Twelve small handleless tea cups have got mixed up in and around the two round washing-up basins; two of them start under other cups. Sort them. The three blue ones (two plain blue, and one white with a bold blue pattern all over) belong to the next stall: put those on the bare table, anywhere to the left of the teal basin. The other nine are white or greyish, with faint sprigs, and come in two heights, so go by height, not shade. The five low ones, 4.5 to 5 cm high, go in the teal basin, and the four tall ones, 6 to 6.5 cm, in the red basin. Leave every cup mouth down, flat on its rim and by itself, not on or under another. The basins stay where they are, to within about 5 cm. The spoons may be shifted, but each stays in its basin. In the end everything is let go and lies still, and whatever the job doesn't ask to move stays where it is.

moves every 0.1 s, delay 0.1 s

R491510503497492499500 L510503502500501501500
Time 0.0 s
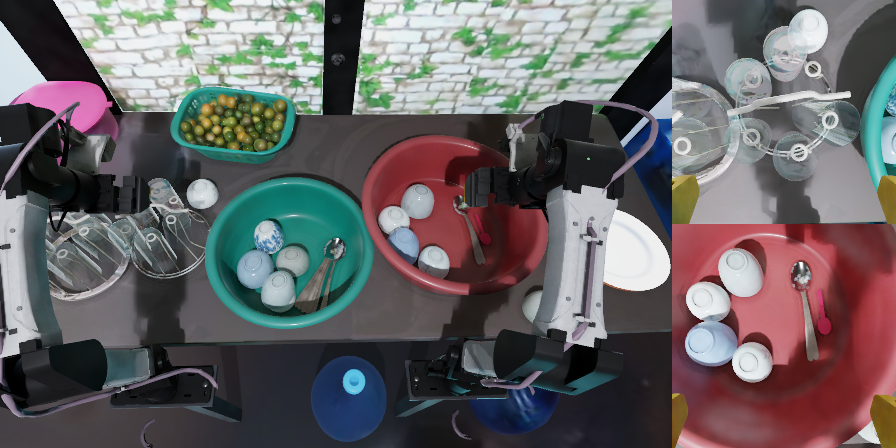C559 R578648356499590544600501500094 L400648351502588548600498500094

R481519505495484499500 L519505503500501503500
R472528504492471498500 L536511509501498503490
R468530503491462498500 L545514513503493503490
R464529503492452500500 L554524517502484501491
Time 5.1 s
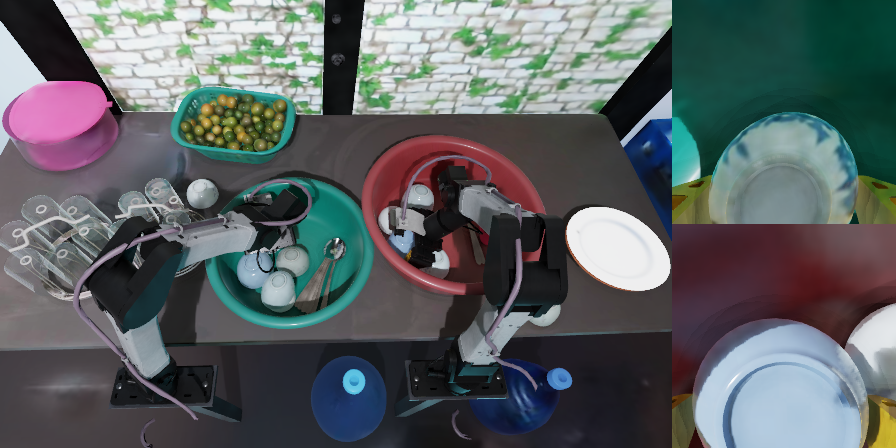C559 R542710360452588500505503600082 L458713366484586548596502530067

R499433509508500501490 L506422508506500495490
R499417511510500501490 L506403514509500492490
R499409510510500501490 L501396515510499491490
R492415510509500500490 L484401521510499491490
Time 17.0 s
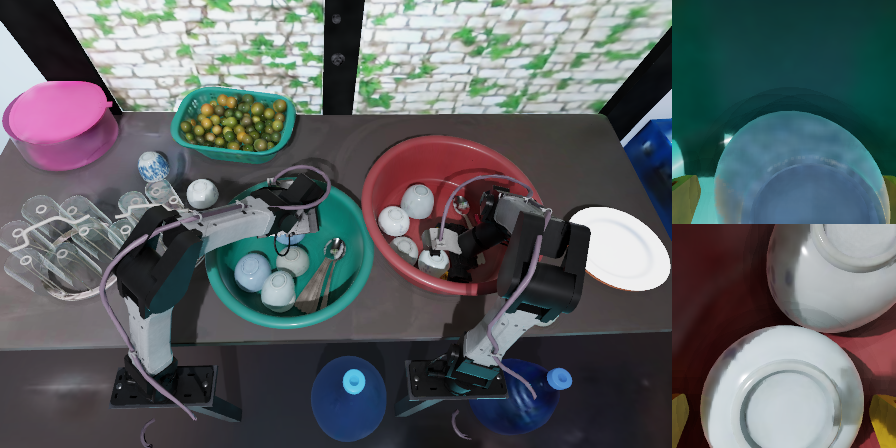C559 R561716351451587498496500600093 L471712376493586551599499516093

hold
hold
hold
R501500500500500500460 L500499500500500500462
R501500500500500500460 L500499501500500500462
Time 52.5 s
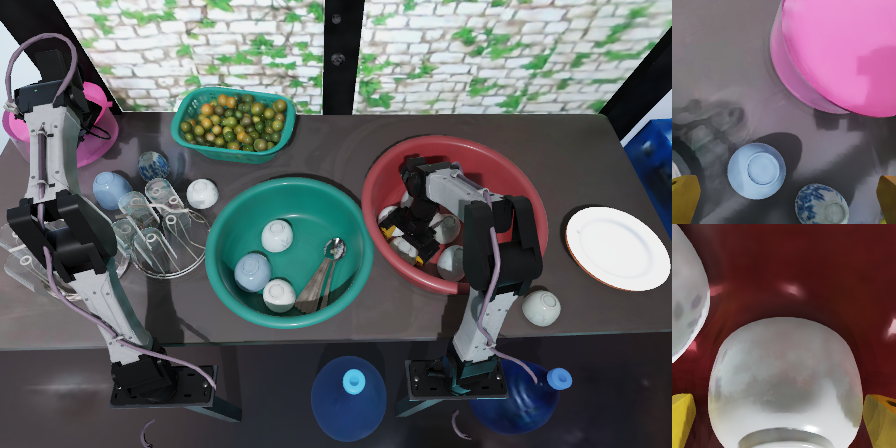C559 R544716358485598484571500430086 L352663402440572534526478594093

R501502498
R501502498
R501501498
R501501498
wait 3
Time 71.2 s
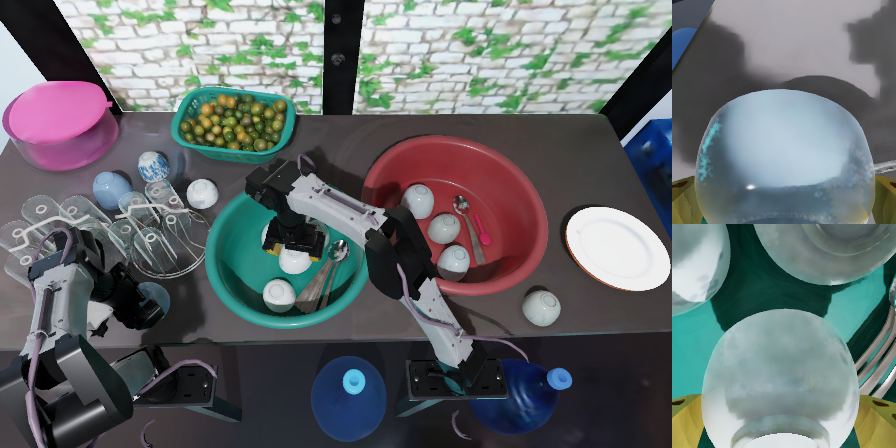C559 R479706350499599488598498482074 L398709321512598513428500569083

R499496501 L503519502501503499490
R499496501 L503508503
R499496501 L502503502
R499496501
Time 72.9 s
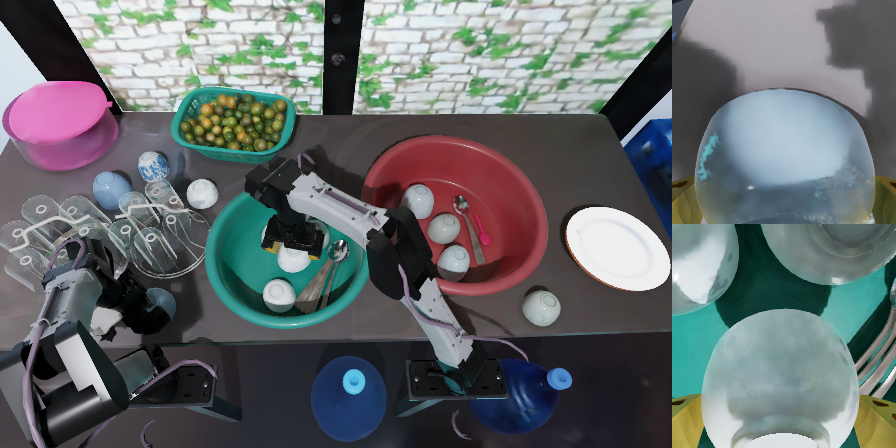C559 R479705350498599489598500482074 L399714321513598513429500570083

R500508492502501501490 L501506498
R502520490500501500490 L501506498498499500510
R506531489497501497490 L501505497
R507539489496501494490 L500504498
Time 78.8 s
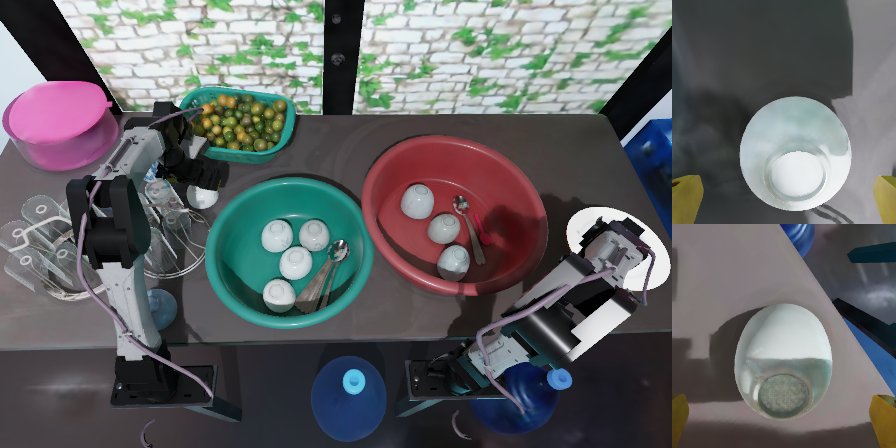C559 R623707321509600496442502419093 L410709403507597523597499475090

R496530495497500503500 L506526496499504501500
R498520500499500501500 L505514496
R498515503 L504508496
R498509503 L503504497
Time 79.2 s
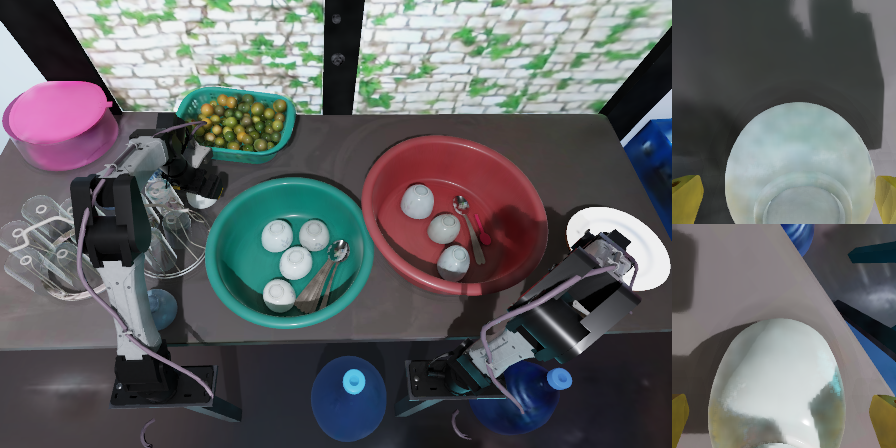C559 R623714320508600495442501419093 L410715403508597523596498473090

R498506501 L503503497
R498504500 L503503497
R498504501 L503503497
R498504501 L503502498
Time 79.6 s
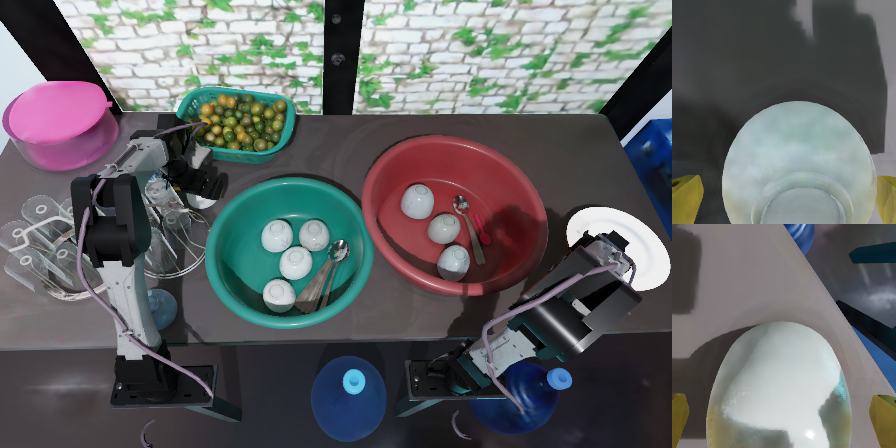C559 R623715320508600495442501419093 L410716402508597522596499472090

R498504501 L501500499
R498503500
R498502501
hold
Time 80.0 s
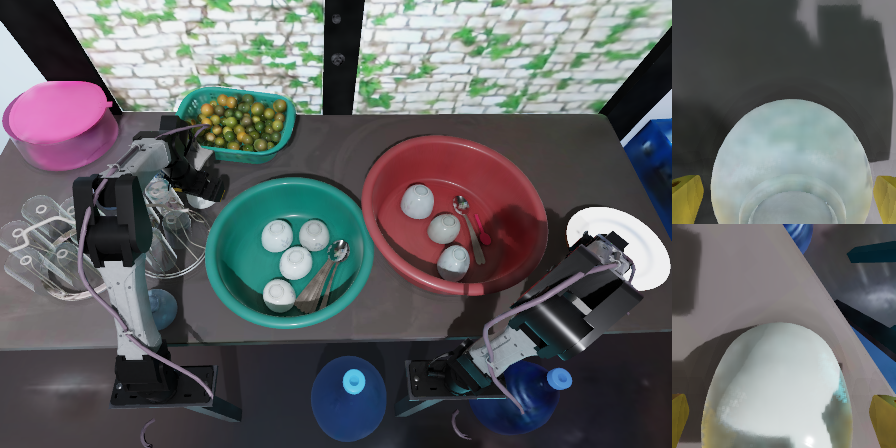C559 R622716320507600494442500419093 L411716402507597522596499472090

hold
L500498500
L500498500
L500498500
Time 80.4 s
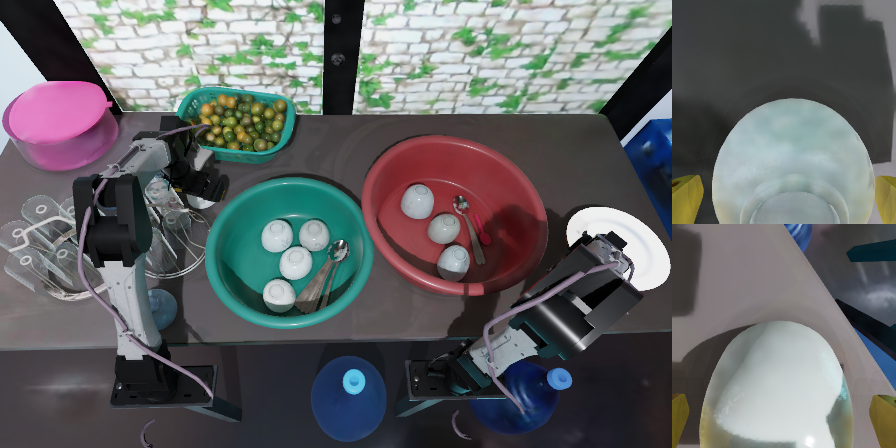C559 R622716320507600494441500419093 L411717402507597521596499472090

L500497501
L500497501
R500500500501500500460 L500497501500500500460
R500500500501500500460 L500497501500500500460
R500499500500500500472 L500497501500500500473
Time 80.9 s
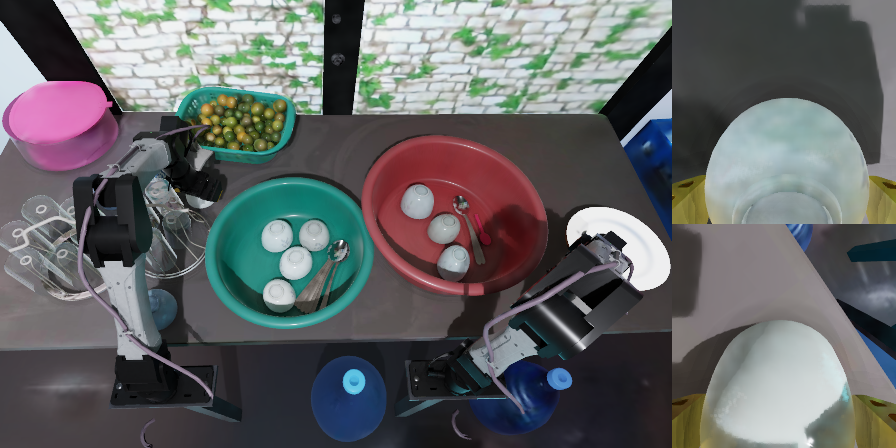C559 R622716320507600494441500419070 L411717402507597521596499472077

R500499500500500500474 L500497501500500500473
R500499500500500500474 L500497501500500500473
R500499500500500500474 L500497501
L500498502
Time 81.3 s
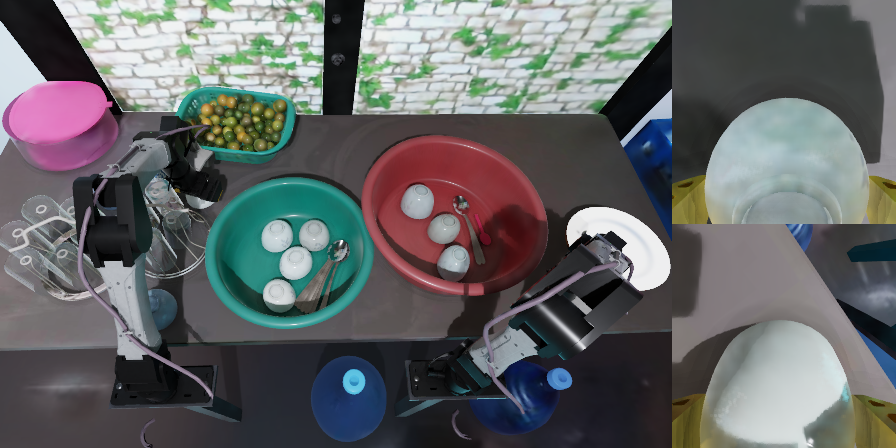C559 R622716320507600494441500419070 L411716401507598521596499472077

L500498503
R503483502502500498490 L500478506504500500490
R507467505504500496490 L500459509506500501490
R508447506505500495490 L500442508507500501490
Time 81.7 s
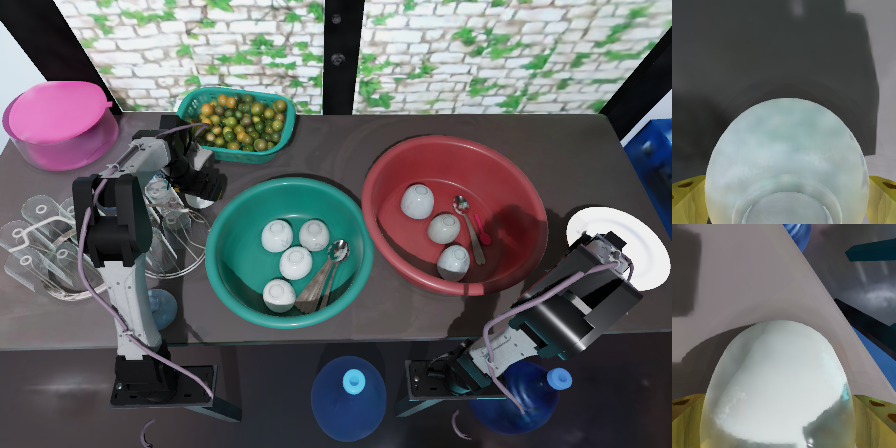C559 R620715319505600492441497419070 L411714401507598520596499472077

R512433510506500493490 L500429507507500501490
R510420508506500493490 L500422505506500500490
R508413506506500494490 L500421505505500500490
R500414510506497494490 L503420505508500500490
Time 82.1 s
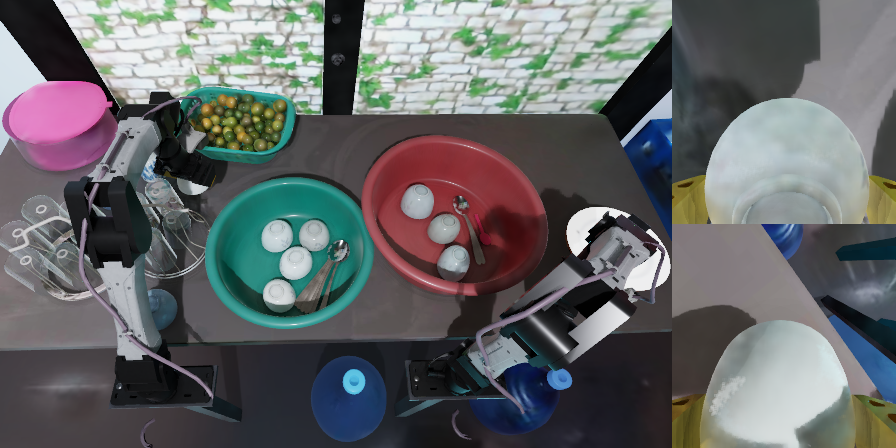C559 R620693319505600492442497419070 L411692400507598519596499472077

R492419515506494493490 L505424505511501500490
R470435524508486493490 L517441489509507500490
R454447530511480493490 L529453474506513500490
R438469530509473497490 L543467454501524500490
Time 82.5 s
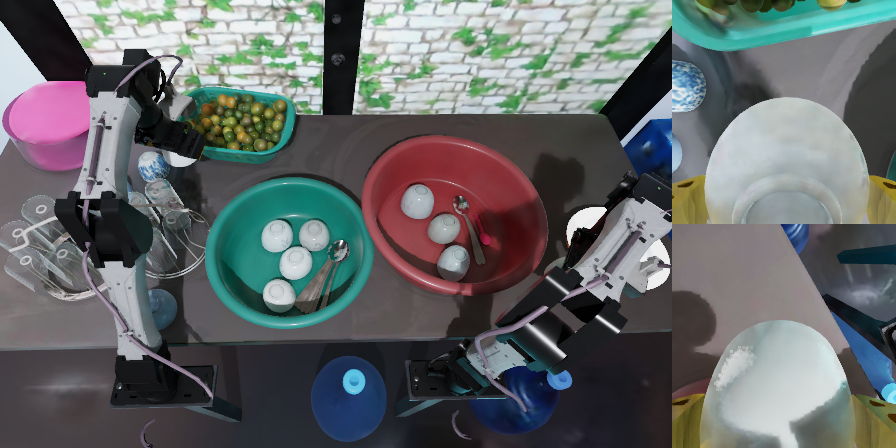C559 R612672325510599497455501411070 L414669398507596528594502467077

R430485530507469500490 L551468441501533501490
R428503534501467504490 L554481435499542500490
R428517535496467505490 L555496434496547500490
R432526534495469503490 L554516438494549499490
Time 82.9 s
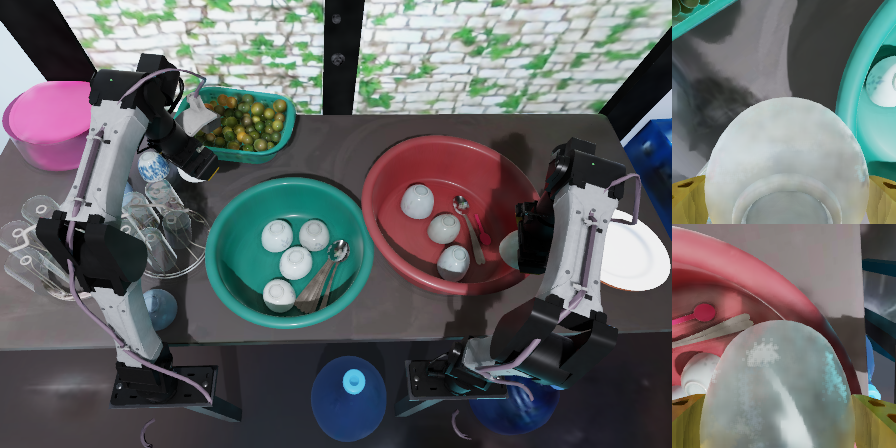C559 R589671338509600503494503400070 L431661378515596522575504434077

R435530533496471501490 L553528442494550499490
R439534529498474499490 L550535445498546498490
R442538528499476497490 L547537446502543496490
R446545525499479497490 L538550452503533498490
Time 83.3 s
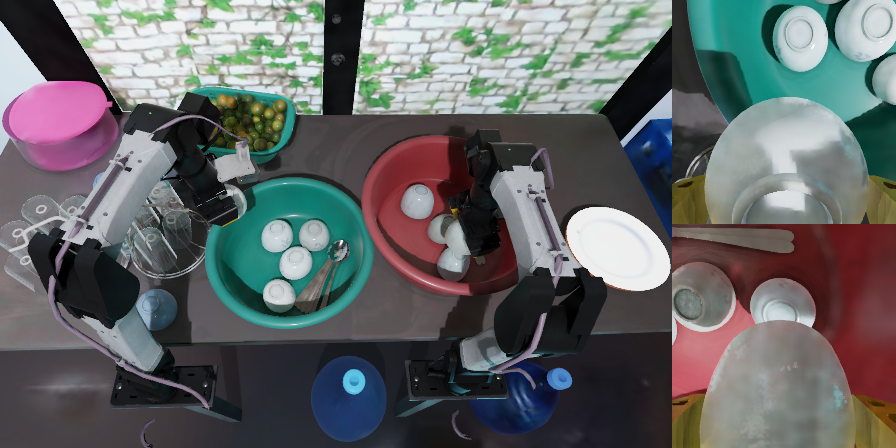C559 R566683352508600504529501404070 L447673359521597508534500406077

R449550523499481497490 L530563460502525501490
R459553518498485497490 L518569472499514502490
R467554514498488497490 L507568481497507503490
R483547507498493498490 L498551489496501501490
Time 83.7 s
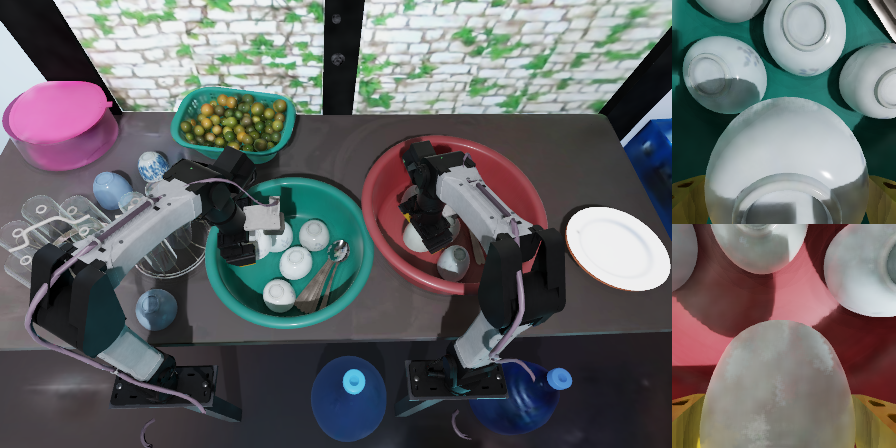C559 R550701360508600505548500412070 L456694350523597507513504401077

R494540502499497498490 L496540492494498500490
R502528501500499500490 L497527493494498500490
R502520502 L498520493495498500490
R502510502 L498513493496498499490
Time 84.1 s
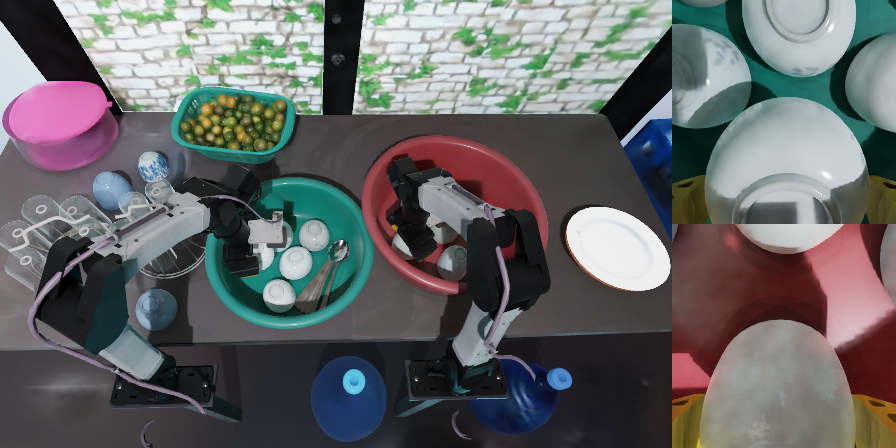C559 R548713361509600505550500413070 L455701350522597506513503401077

R502504501 L498511494496498499490
R501501502 L498510494496498499490
R501501502 L499510494496498499490
R501501502 L500508495497499499490
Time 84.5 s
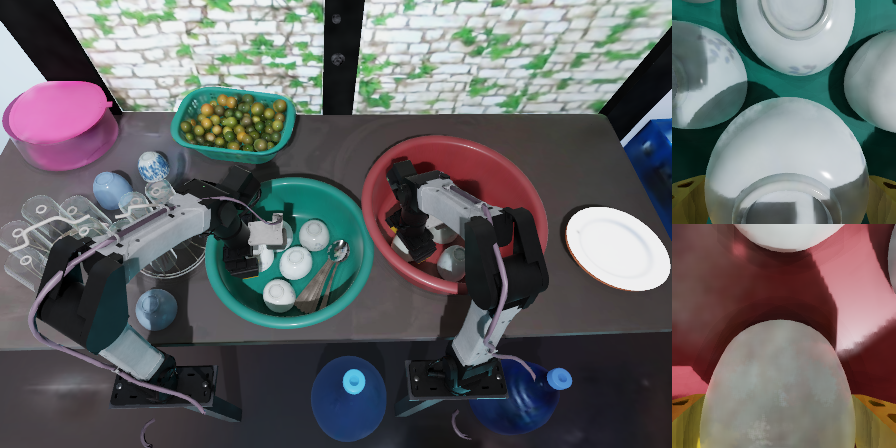C559 R548714361509600504550500413070 L455702349522598505513502401077

R501501502 L500506497
L500503498
hold
hold
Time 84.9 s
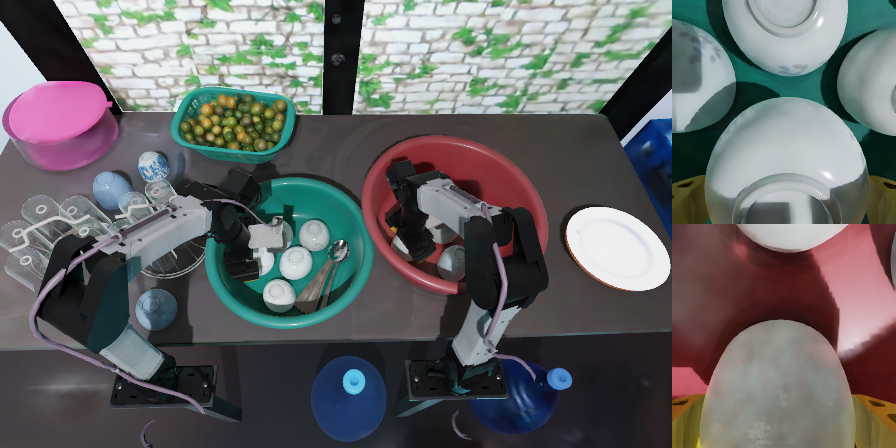C559 R548714361509600504551499414070 L455704348522597503513500401077

hold
hold
R502503500499501501514 L497511499
R504506499 L494521496499500501490
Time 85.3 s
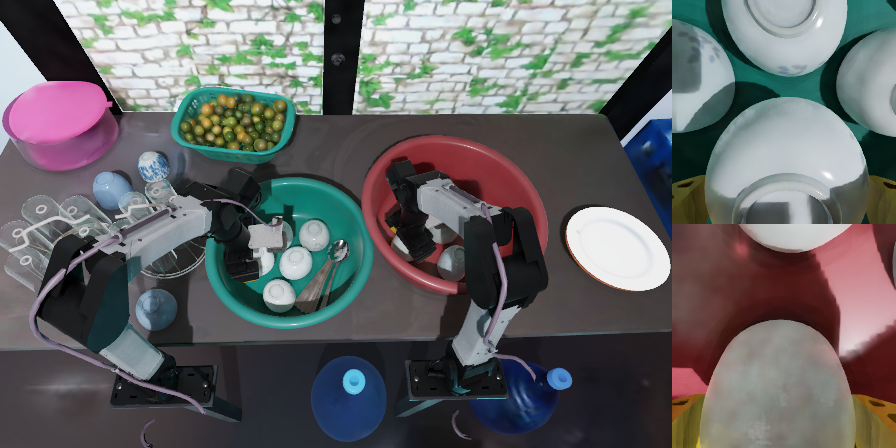C559 R548714361509600505551500414072 L455705348523597504513501401077

R504506498499501500513 L493527494
R504505496 L495527495
R502503497 L498522498
R502503498 L499517498
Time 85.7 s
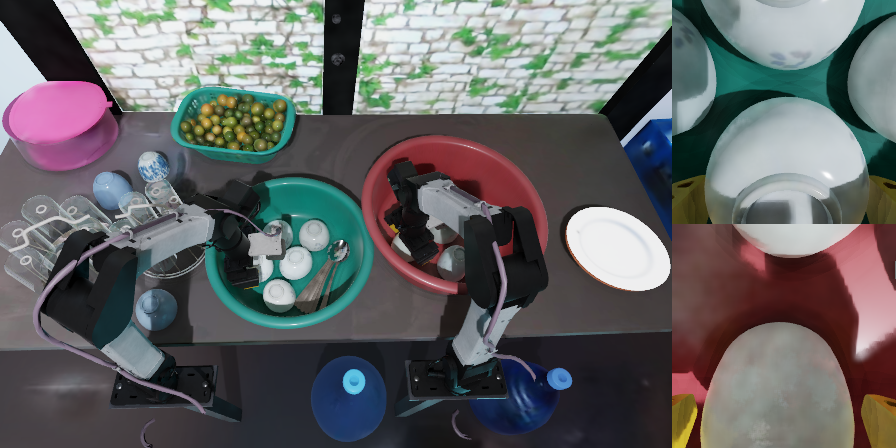C559 R549715362509600505551500414085 L454714347522597503514499401077

R500484503501500501500 L499509499499501500504
R499464508504500502500 L499504499
R501445509506500502500 L499502500500501500516
R503431511509500503500 L499502500500501501516
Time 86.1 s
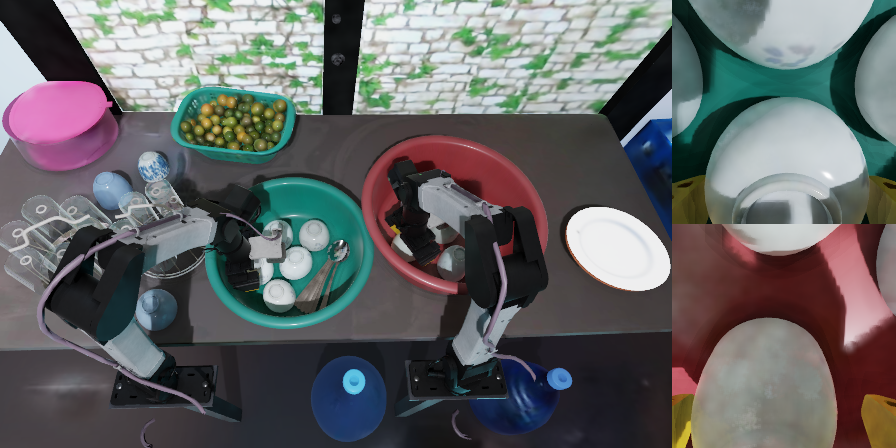C559 R549710361510600502551497414085 L454716347523597502515499401083

R512421505512493501500 L499502499500501501510
R519417501514486499500 L499502499
R526416496517472494500 L501481504503501500500
R530418494520462491500 L504460509506501498500
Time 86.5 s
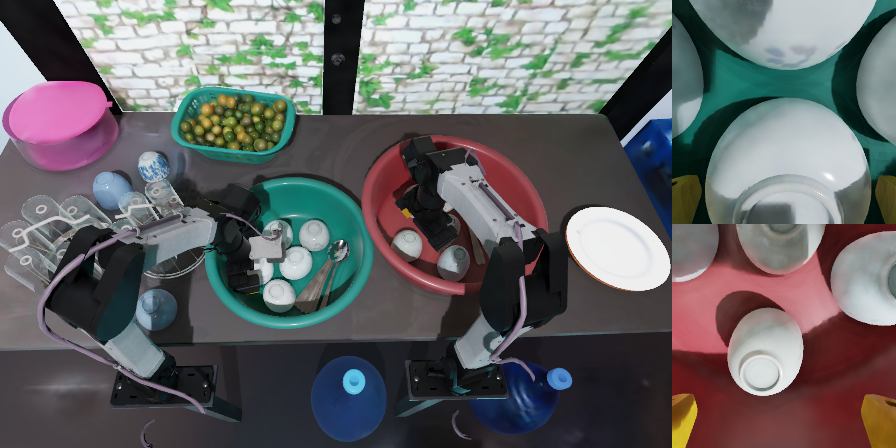C559 R554687359509599512560505420085 L453716347522597502515498401092

R534422489520453485500 L500437511507500497500
R537426487520449480500 L497419515509498496500
R532434486517456481500 L489409516510495496500
R526440485513464485500 L483408514509493496500
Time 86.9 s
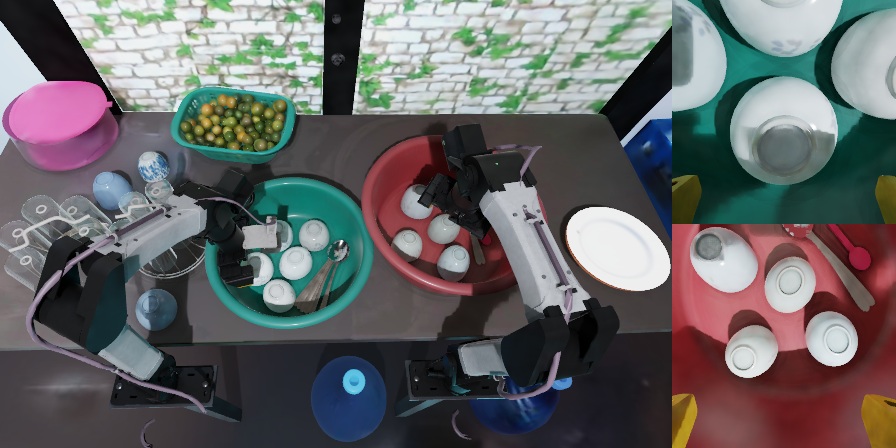C559 R565664356511592536589507455085 L451697347522598501518497402092

R518463491506479491500 L475413514508491498500
R512482496501490495500 L471418515507490499500
R504493498499495499500 L466419514510487498500
R500493500 L462420514513484496500
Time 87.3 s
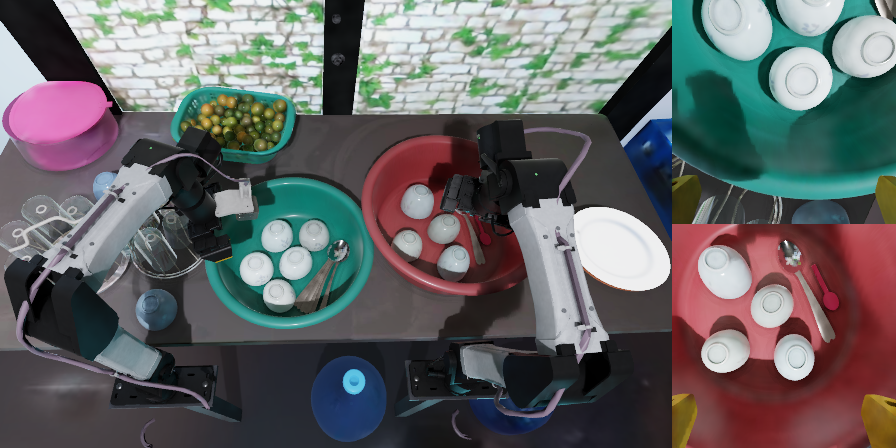C559 R571658353514591539595499470085 L440671350522597506532499405092

R498491500 L454428513518480495500
R498490500 L448433511521477495500
R498490499 L442463512512477496500
R499490499 L439487515504479497500
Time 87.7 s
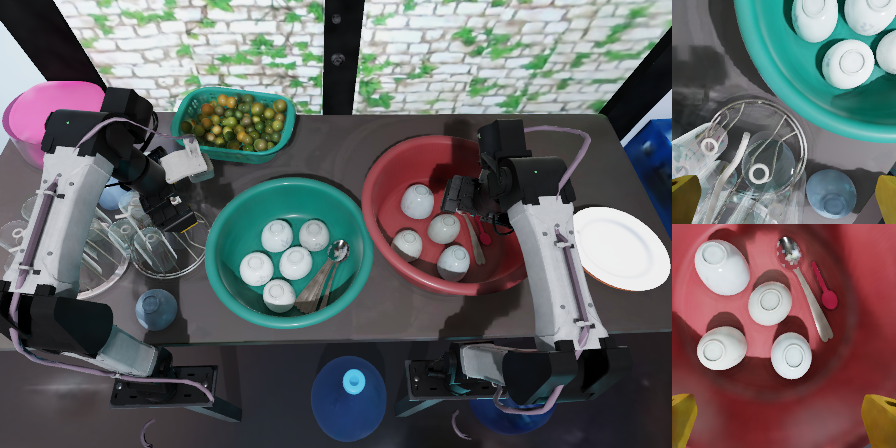C559 R570657353513591539596499471085 L422653357522594527556511418092

R499493500 L445519514495482497500
R499495499 L453538512490486496500
R499497499 L468532507493491497500
R500497499 L479519504496493499500
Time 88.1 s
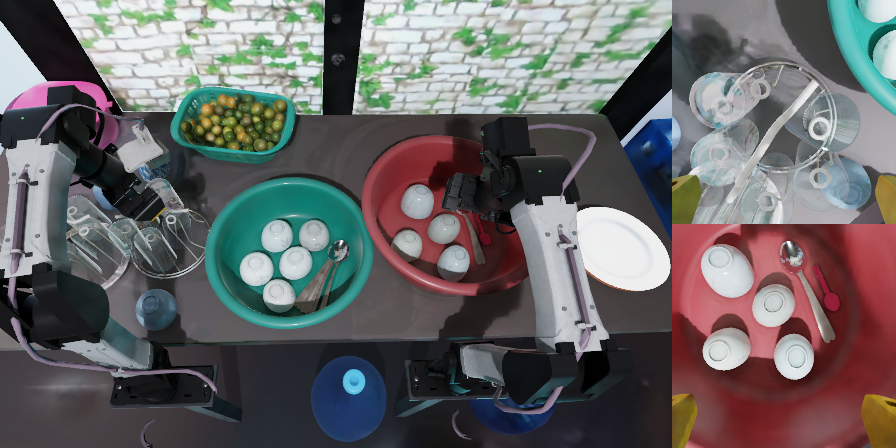C559 R570656354512591540596500471085 L404662362520595523573502431092

R500498499 L491503502
L497498501
hold
hold
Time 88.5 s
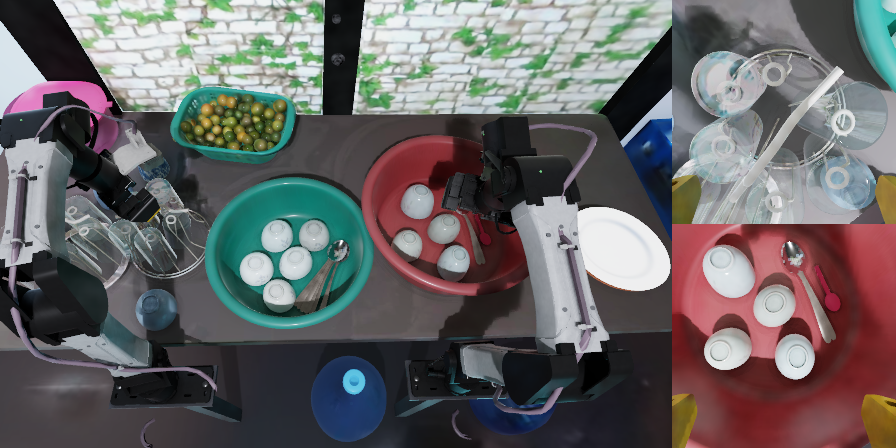C559 R570656354512590541596501471085 L402664362519595523574501433092

hold
hold
hold
hold
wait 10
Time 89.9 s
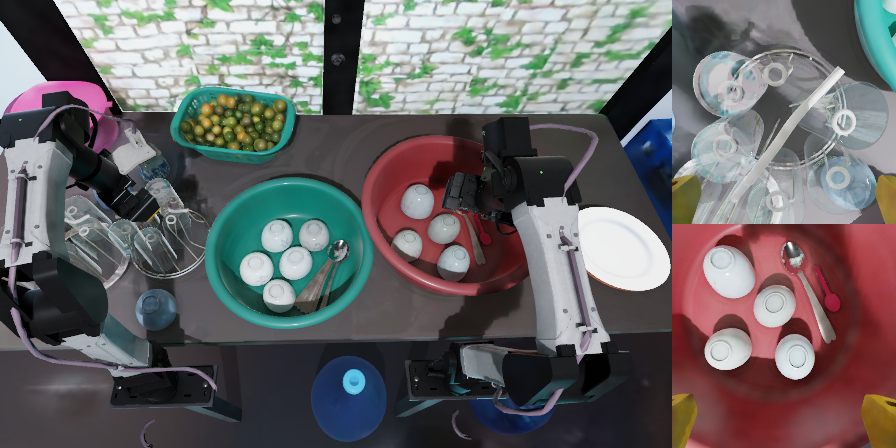C559 R570655353512590541596501471085 L402663363519595523574502433092

done
